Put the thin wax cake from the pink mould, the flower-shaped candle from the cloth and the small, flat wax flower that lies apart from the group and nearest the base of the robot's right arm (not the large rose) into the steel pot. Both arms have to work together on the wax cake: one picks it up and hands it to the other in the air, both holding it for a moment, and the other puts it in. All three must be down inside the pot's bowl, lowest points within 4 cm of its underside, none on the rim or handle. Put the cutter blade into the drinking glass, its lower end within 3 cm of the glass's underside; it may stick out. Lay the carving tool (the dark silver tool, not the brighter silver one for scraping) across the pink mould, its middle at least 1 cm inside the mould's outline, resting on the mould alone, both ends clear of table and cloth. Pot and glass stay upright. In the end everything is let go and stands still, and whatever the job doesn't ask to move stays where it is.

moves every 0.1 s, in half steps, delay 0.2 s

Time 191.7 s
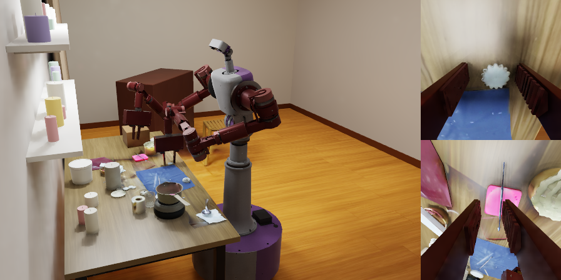C520 R388692773489597478579522558021e431680845 L442719746500600500593500537050e479650663 E500557

hold
hold
L500500500500500500495
L500500500500500500495
L500500500500500500491
L500500500500500500491
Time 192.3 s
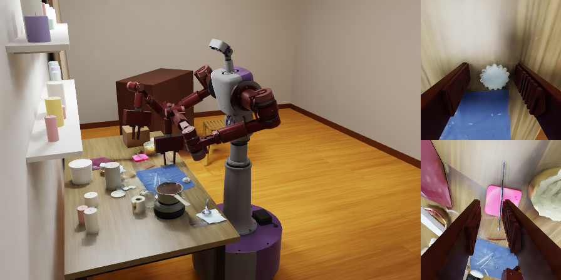C520 R388692773489597478579522558021e431680845 L441719746500600500593500537047e478649663 E500557

L500500500500500500491
L500500500500500500491
L502500501500500500491
L500500500500500500491
L500500500500500500491
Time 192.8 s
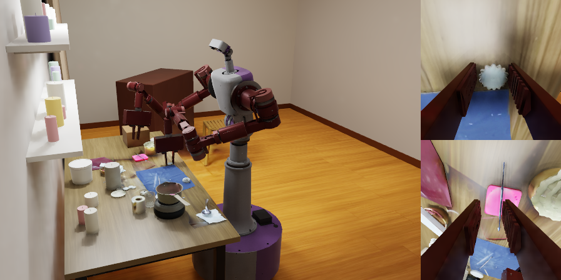C520 R388692773489597478579522558021e431680845 L441719746500600500593500537030e478649663 E500557

L500500500500500500491
L500502500500500500495
L500502500500500500495
L500490500500500500495
L500480500500500500506
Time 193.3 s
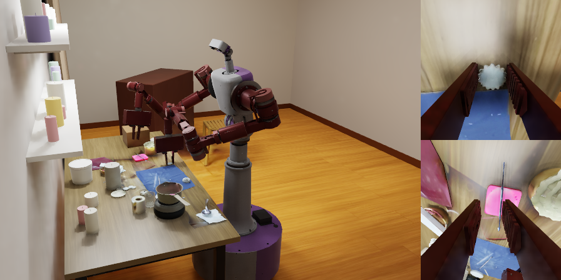C520 R388692773489597478579522558021e431680845 L441719746500600500593500537029e478649663 E500557

L500478500
L500476500
L500486500e493482495
Le495486496
hold
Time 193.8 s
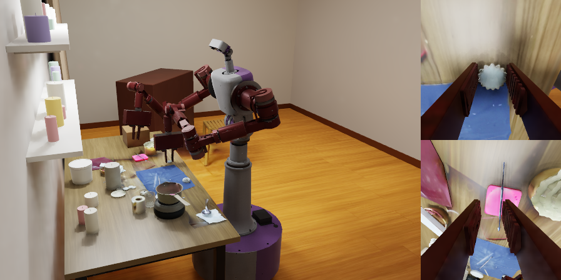C520 R388692773489597478579522558021e431680845 L441715745500600499593501538029e477647663 E500557

hold
hold
L496498488501498498500e500502489
L486490452501492496500e502506462
L474478405502482494500e507510426
L466468359503472493500e514514394
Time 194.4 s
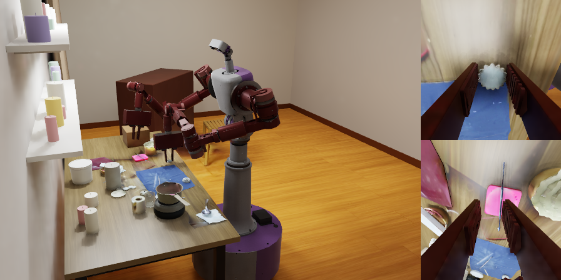C520 R388692773489597478579522558021e431680845 L441714743501600500592500539029e477646659 E500557

L464458319503466493500e526514369
L470448285502460494500e543514352
L483438258501456496500e562512342
L502430242501456498500e580506340
L524424240500454500500e594500347
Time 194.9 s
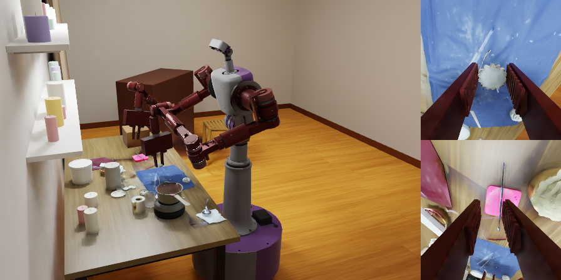C520 R388692773489597478579522558021e431680845 L432702699505600503577494563029e485648629 E500557

L545422245497454501500e605496362
L563424265495458502500e609492381
L573430297494464504500e606490401
L572440333493470506500e595490423
L560452380494476504500e574492447
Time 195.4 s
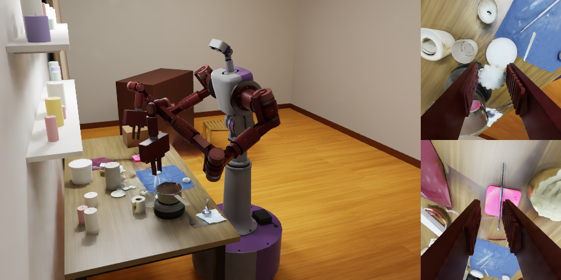C520 R388691773489597478579522558021e431680845 L444680629502600502544497590029e510648593 E500557

L539472431497486503500e543494471
L516490474e518498487
L504500495
hold
hold
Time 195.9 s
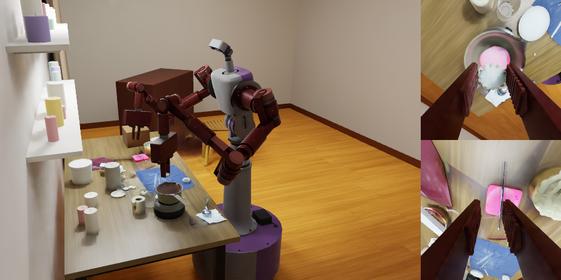C520 R388691772489597478578522558021e431680845 L453673611500600499532501595029e524648583 E500557

hold
L497550503e514522503
L497642507e545564511
L507662509e554572514
L511586504e529538507
L504520500
hold
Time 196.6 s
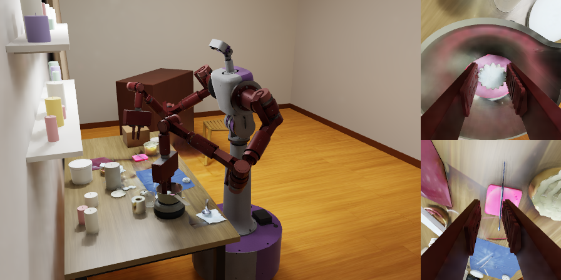C520 R388692772489597478578522558021e431680845 L454697614501600500533500594029e531657585 E500557

hold
hold
L500500500500500500514
L500500500500500500513
hold
hold
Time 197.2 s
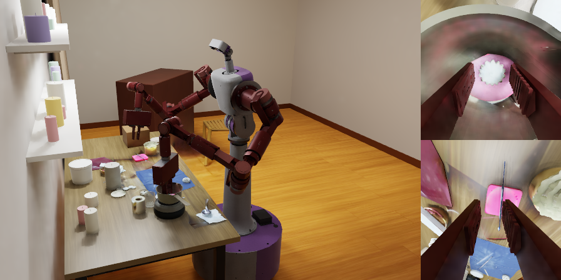C520 R388692772489597478578522558021e431680845 L454698614501600500533500594042e531657585 E500557

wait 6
L495458507e482482497
L493364519502504505500e452442490
L497298525501510509500e435410486
L505332519499510508500e448420491
L503424510498504506500e478462496
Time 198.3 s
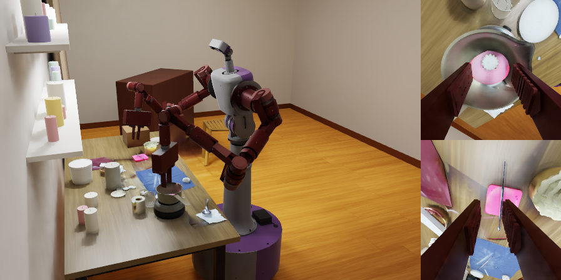C520 R388692772489597478578522558021e431680845 L454680615499600500534500594042e527652584 E500557

L500484500
hold
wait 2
L497528525497508497500e489514513
L495596592493528491500e466554545
L509664679490552488500e449602590
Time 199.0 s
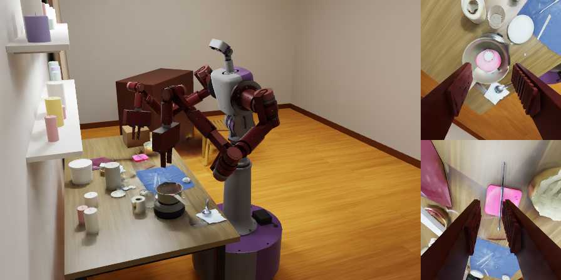C520 R388692773489597478578522558021e431680845 L454664618495600499538503592042e520645585 E500557

L540692747494568489500e451634627
L572672776503572493500e468638646
L586622751511564498500e488616637
L566564669513542501500e502574595
L530522567506516500500e502530539
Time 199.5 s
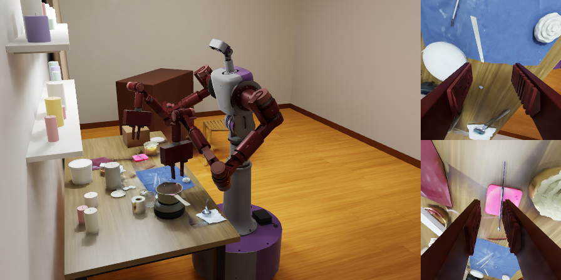C520 R388692773489597478578522558021e431680845 L465707678501600498582501557042e511670610 E500557

L506504513
hold
hold
hold
L499508502500500500516
L501514503500500500516
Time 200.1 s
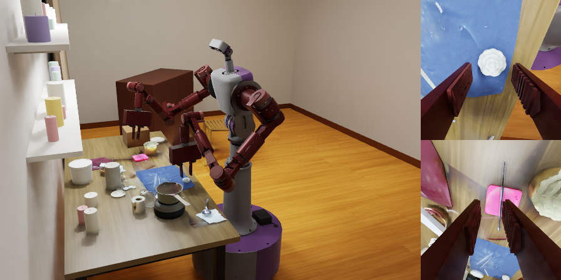C520 R388692773489597478579522558021e431680845 L469710687501600500586499551042e511677619 E500557

L501512503500500500505
L499512502
L499512502
L500510500
L500508500
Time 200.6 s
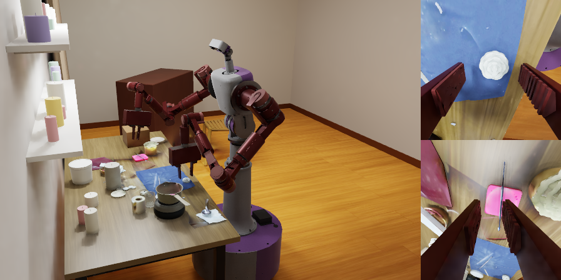C520 R388692773489597478579522558021e431680845 L469712687500600500586500551058e512678619 E500557

L500508500
L502508501
L502508501
L500508500
L500508500
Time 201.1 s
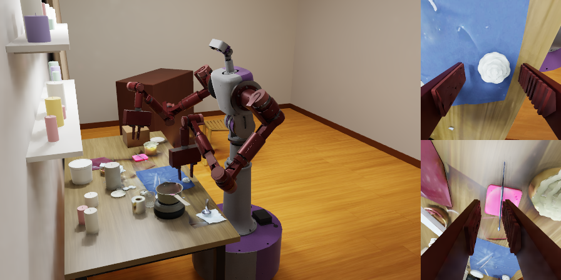C520 R388692773489597478579522558021e431680845 L469714687500600500586500551058e513678619 E500557

L500506500
L500506500
L500506500
L500508500
L500508500e507510509
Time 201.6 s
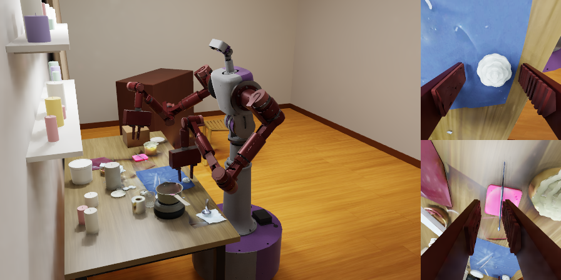C520 R388692773489597478579522558021e431680845 L469715687500600500586500551058e514679619 E500557

L500508500e507512509
L502508501
hold
hold
hold
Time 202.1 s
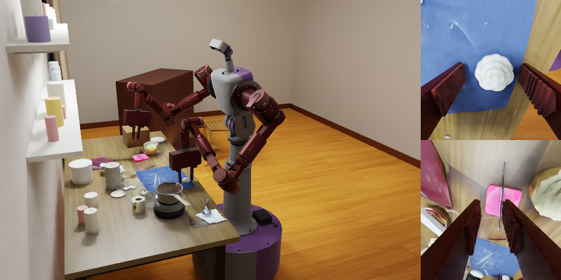C520 R388692773489597478579522558021e431680845 L469717687500600500586500551058e515680619 E500557

hold
L500500500500500500495
L500500500500500500495
L500500500500500500491
L500500500500500500491
L500500500500500500491
L500500500500500500491
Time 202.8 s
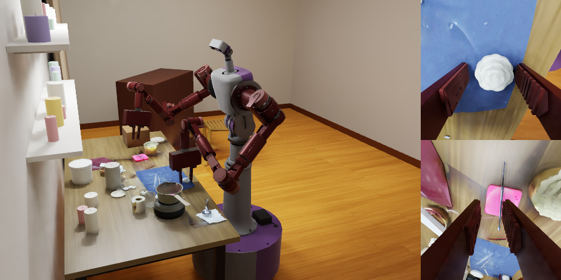C520 R388692773489597478579522558021e431680845 L469717687500600500586500551047e515680619 E500557

L500500500500500500491
L500500500500500500491
L500500500500500500491
L500500500500500500495
L500500500500500500495
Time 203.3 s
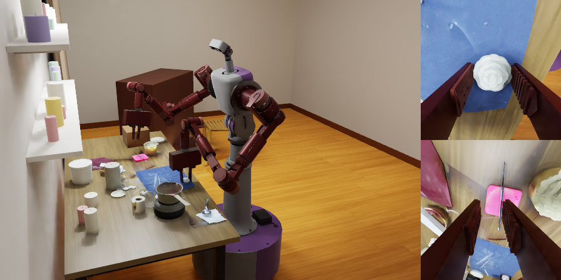C520 R388692773489597478579522558021e431680845 L469717687500600500586500551039e515680619 E500557

L500490500500500500495
L500480500500500500506
L500476500
L500476500
L499486502
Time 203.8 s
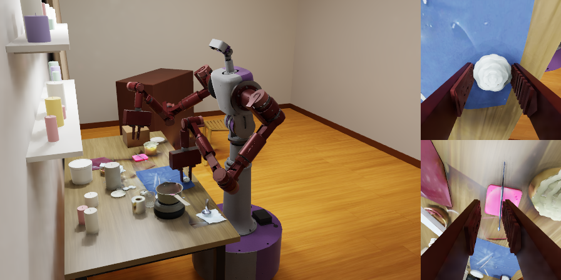C520 R388692773489597478579522558021e431680845 L469715686500600500586500551039e514680620 E500557

L499496502
hold
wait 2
L488488465496492499500e496486481
L459452382493472497500e493450433
L436400296490452498500e501410385
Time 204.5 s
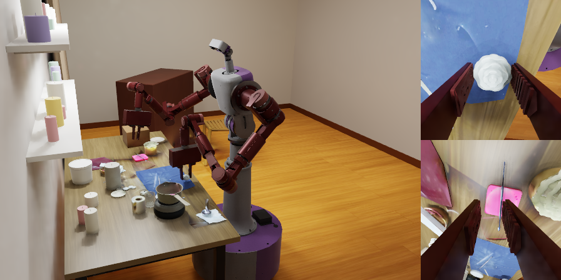C520 R388692773489597478579522558021e431680845 L469713686501600500586500551039e513677618 E500557

L442356266495442502500e514386368
L464346296500448506500e524390385
L486386368502466505500e524424426
L497452447501486503500e511468470
L500492489
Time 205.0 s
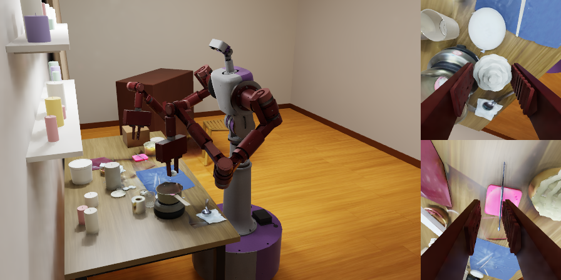C520 R388692773489597478579522558021e431680845 L457683639501600496558503582039e515658594 E500557

hold
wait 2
L498498450502486501500e525502486
L501496357506458502500e568506462
L512498333504452500500e578506457
L512502412503476499500e540502479
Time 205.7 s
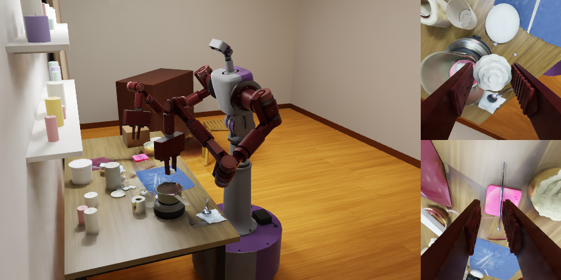C520 R388692773489597478579522557021e431680845 L456679622500600499544501590039e520654589 E500557

L504502482
hold
hold
hold
L499534502e512516502
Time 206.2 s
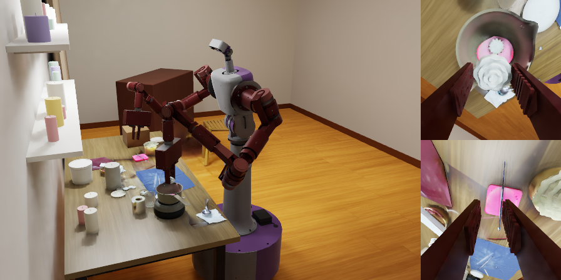C520 R388692772489597478578522558021e431680845 L458679610500600499533501595039e529656585 E500557

L502596507e537544510
L508610507e545548511
L507558505e526524506
L504514501
hold
hold
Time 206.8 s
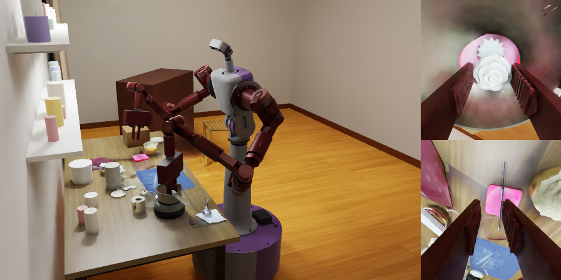C520 R388692772489597478578522558021e431680845 L459696612501600500533499594039e534662586 E500557

hold
L500500500500500500514
L500500500500500500508
hold
hold
hold
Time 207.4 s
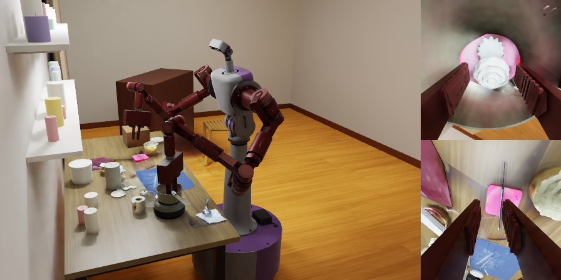C520 R388692772489597478578522558021e431680845 L459696612501600500533499594048e534662586 E500557

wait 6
L495484509e488490498
L483442528503504499500e459464495
L476394546504510500500e433432491
L480370552503512499500e424412492
L489376545501510498500e431412495
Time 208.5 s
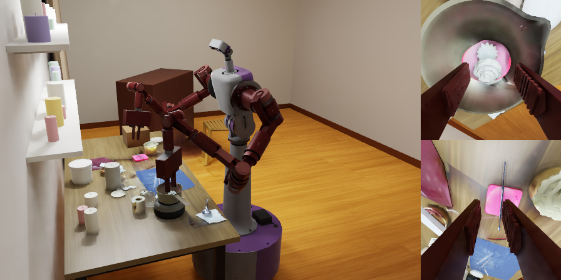C520 R388692772489597478578522558021e431680845 L457684617501600502536498593047e528655585 E500557

L496416528498508499500e456438498
L498464510e481472499
L499494502
hold
hold
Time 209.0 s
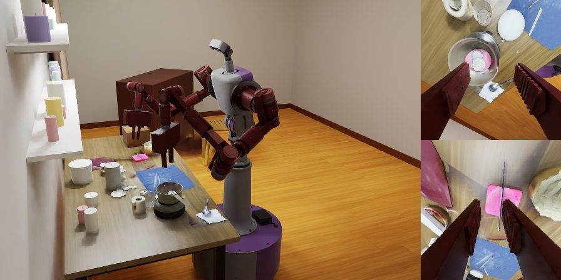C520 R388692773489597478578522558021e431680845 L455666623502600501541498591047e517642585 E500557

hold
L494514510500502496500e488504508
L479550539497506486500e461518534
L466596577492512476500e429534567
L466630611487520467500e410546600
L476644630481524465500e407554625
L486640636477526470500e417554637
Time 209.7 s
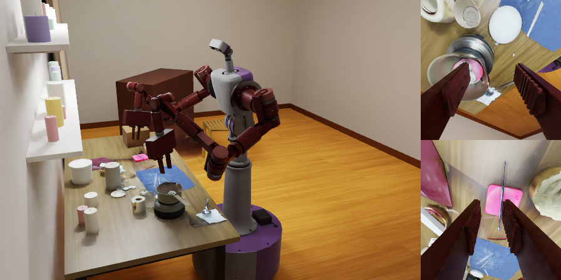C520 R388692772489597478578522558021e430680845 L450684637519598494548496588047e506647598 E500557

L498620628477526476500e436546634
L505588605480522484500e457534612
L505550564488514491500e477520571
L503518525497506497500e492508527
L502504505
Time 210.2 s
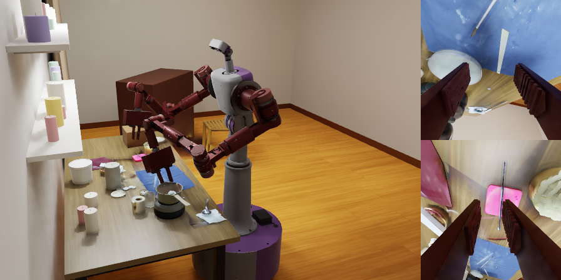C520 R388692773489597478579522558021e431680845 L449712666534590472564500577047e490657625 E500557

hold
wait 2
L500506500500500500495
L500510500500500500495
L501510498500500500491
L500506500500500500491e493480489
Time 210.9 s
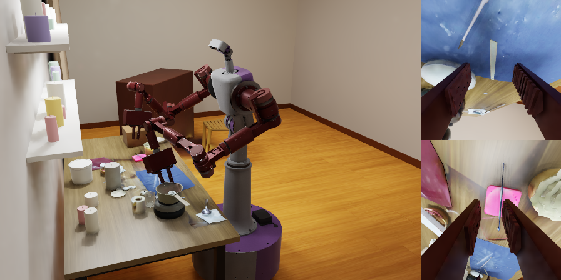C520 R388692773489597478579522558021e431680845 L449712667533590472565500576044e489658628 E500557

L500506500500500500491e492476486
L499504497498500499491
L501506498500502500491
L500508500500502500491
L502506501500500500491
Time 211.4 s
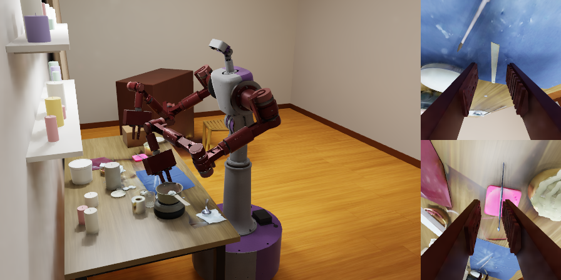C520 R388692773489597478579522558021e431680845 L449714666534590472565500576028e488656626 E500557

L502504501500500500495e495482490
L500506500e493480489
L497506497
L500506500
L500506500
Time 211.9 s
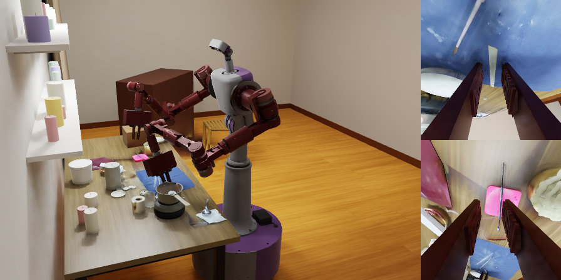C520 R388692773489597478579522558021e431680845 L449716667534590472565499576019e488654625 E500557

L500508500
L500508500
L500506500e498490495
Le496488494
hold
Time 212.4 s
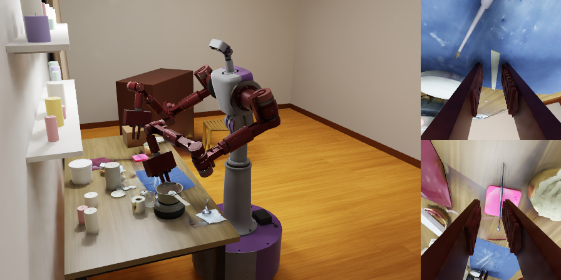C520 R388692773489597478579522558021e431680845 L448717667533590471565500576019e488654625 E500557

hold
hold
L500502500
L500504500
hold
hold
hold
hold
L500500500
L502498501
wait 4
L500500500500500500495
L500500500500500500495
L500500500500500500493
L500500500500500500493
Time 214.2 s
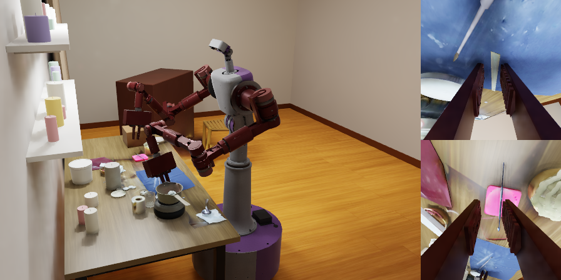C520 R388692773489597478579522558021e431680845 L449718666533590472565500576016e487652625 E500557

L500500500500500500495
L500500500500500500495
L500500500500500500495
L499500502500500500495
L500500500500500500495
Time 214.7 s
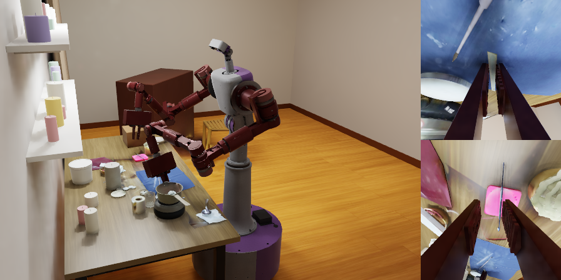C520 R388692773489597478579522558021e431680845 L449718666533590472565500576006e487652625 E500557

L500500500500500500495
L500500500500500500506
hold
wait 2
L500490500
L500478500
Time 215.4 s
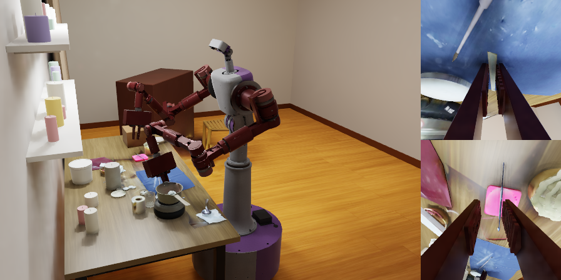C520 R388692773489597478579522558021e431680845 L449718666533590472565500576007e487652624 E500557

L500474500
L500474500
L500484500
L500496500e497490497
hold
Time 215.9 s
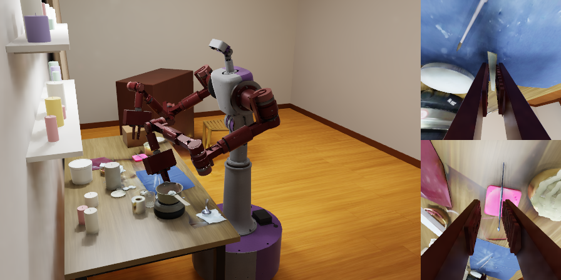C520 R388692773489597478579522558021e431680845 L449713666533590471565500576007e487651624 E500557

hold
hold
hold
L498500499499498502500e500498500
L496496494497496503500e501498498
L493492489493492506500e499498497
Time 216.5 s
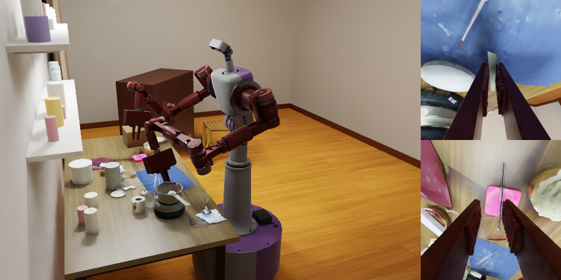C520 R388692773489597478579522558021e431680845 L449713666533590471565500576007e487650623 E500557

L491488484489486511500e500496496
L488484481486482514500e500494496
L486480475484478515500e498492495
L483476472480474518500e498490493
L480472469479470522500e499490491
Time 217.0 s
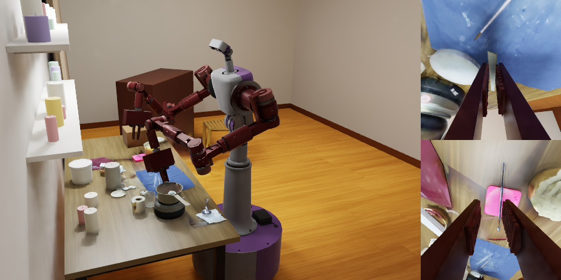C520 R388692773489597478579522558021e431680845 L446710662529590466553515584007e487649622 E500557

L479470466479468526500e500490489
L480466462478466530500e502490488
L478462462477464532500e501488487
L478458462478462535500e500488489
L479454460478460536500e501488487
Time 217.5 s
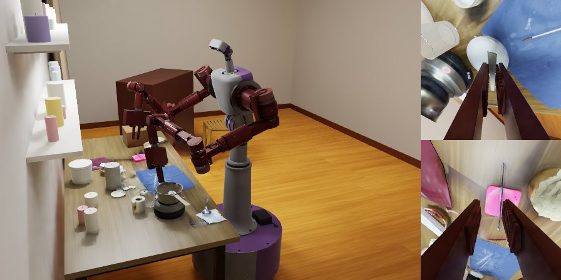C520 R388692773489597478579522558021e431680845 L441703654520588457522539589007e487646620 E500557

L479452460479460539500e501486487
L480450462481460540500e501486487
L483448461482460542500e501486487
L482448463481460544500e501486487
L484446464484460543500e500486489
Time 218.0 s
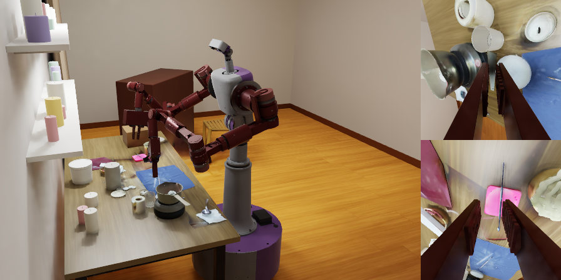C520 R388692773489597478579522558021e431680845 L436690644508583445471555578007e487643617 E500557

L487446467486462544500e502488490
L489448468487464544500e502488488
L492448471487466544500e502488488
L493450474490466543500e502488490
L494454476491470540500e501488492
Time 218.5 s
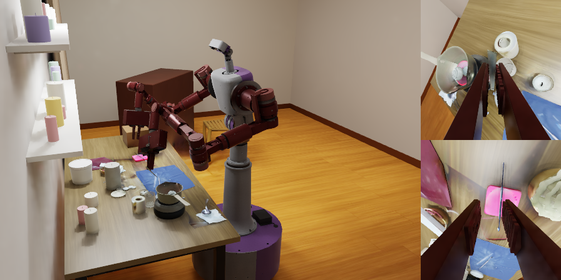C520 R388692773489597478579522558021e431680845 L432676635497575434425542551007e487640614 E500557

L496456477493474536500e501490492
L497460480494476534500e501490492
L498466482495478530500e500492494
L499470487496482526500e502494494
L499476491497486520500e501494496
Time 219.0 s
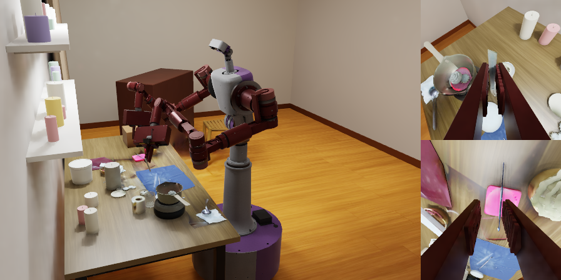C520 R388692773489597478579522558021e431680845 L431664628490567427404512524007e488637612 E500557

L500484494499490515500e501496496
L500490496499496508500e501498496
L499496497e501498498
hold
hold
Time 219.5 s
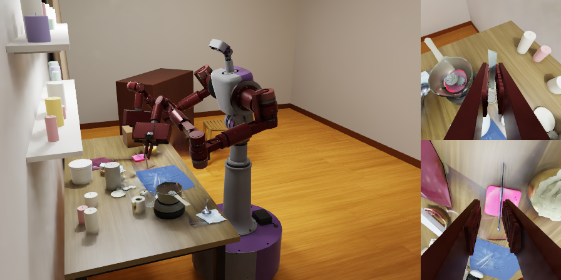C520 R388692773489597478579522558021e431680845 L431660627488565425401501517007e488637611 E500557

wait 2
L496548499499498502500e509522499
L493658495e529572496
L508742497e548606497
L522706498e545588500
L515594499e522540500
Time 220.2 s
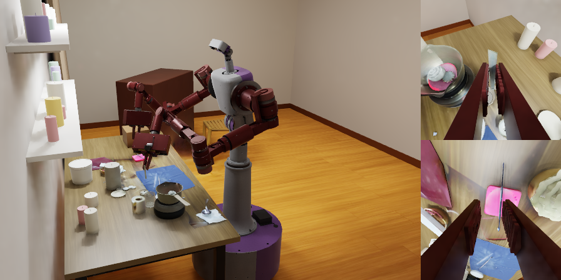C520 R388692773489597478579522558021e431680845 L430687626487564425401499516006e491644611 E500557

L504518500
hold
hold
hold
L500500500500500500516
L500500500500502500516
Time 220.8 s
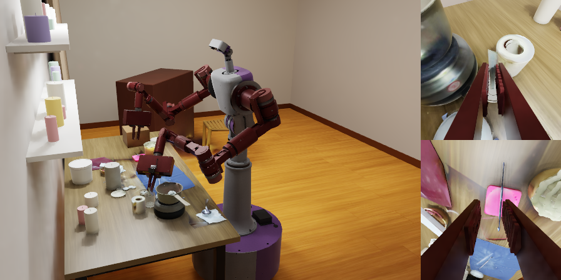C520 R388692773489597478579522558021e431680845 L432700626488565425401501517006e496653611 E500557

L500500500500502500506
hold
hold
hold
hold
